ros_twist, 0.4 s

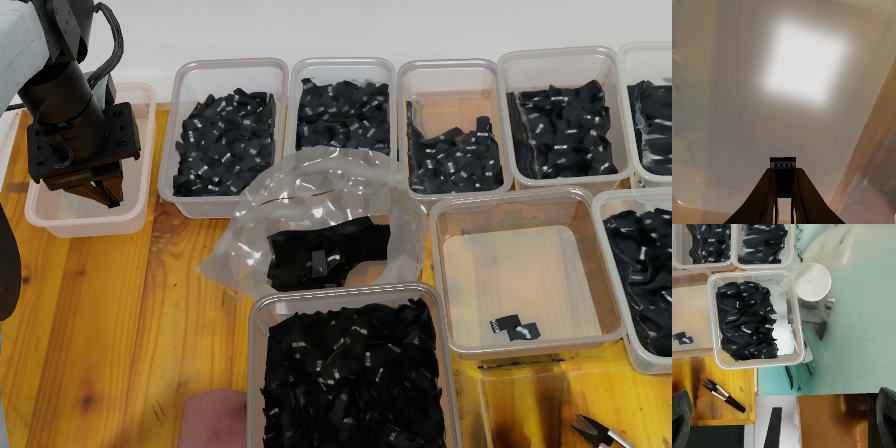R 276 -303 299, 46 3 -89, 3 -100 -1, 98. L 456 316 20, -1 0 -100, 29 -96 0, 11. Camera -3 -1 703, 52 10 -85, 6 -100 -8

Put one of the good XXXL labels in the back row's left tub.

right_twist: {linear: {x: 0.000, y: 0.000, z: 0.000}, angular: {x: 0.00, y: 0.00, z: 0.00}}
right_gripper: {position: 0.098}
left_twist: {linear: {x: 0.003, y: 0.002, z: -0.026}, angular: {x: -0.02, y: 0.05, z: -0.01}}
left_gripper: {position: 0.025}
